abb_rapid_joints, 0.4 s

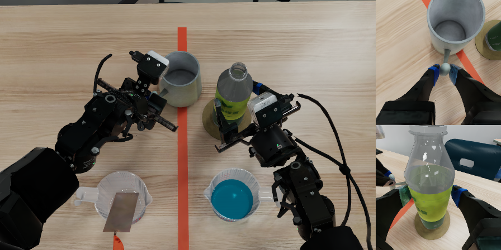R joints 16 18 -27 54 16 16 20, 411 -92 126, 86 48 -17, 49 -87 2, 63. L joints -48 -16 66 48 -49 -2 34, 424 56 68, 50 -28 -82, -54 -84 -4, 16. Camera 55 -10 901, 35 0 -94, 0 -100 0
T_ROB_R: MoveAbsJ [16.2,18.2,-27.0,53.5,16.5,15.5,20.3], vmax, fine, tool0;
T_ROB_R: g_MoveTo 63.0;
T_ROB_L: MoveAbsJ [-47.5,-15.8,66.5,47.6,-48.9,-1.7,33.7], vmax, fine, tool0;
T_ROB_L: g_MoveTo 15.6;

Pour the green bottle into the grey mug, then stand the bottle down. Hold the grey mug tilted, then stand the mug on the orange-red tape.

T_ROB_R: MoveAbsJ [16.3,18.1,-27.1,53.3,16.6,15.7,20.5], vmax, fine, tool0;
T_ROB_R: g_MoveTo 22.1;
T_ROB_L: MoveAbsJ [-47.9,-15.4,66.8,46.9,-49.1,-2.6,33.9], vmax, fine, tool0;
T_ROB_L: g_MoveTo 0.0;
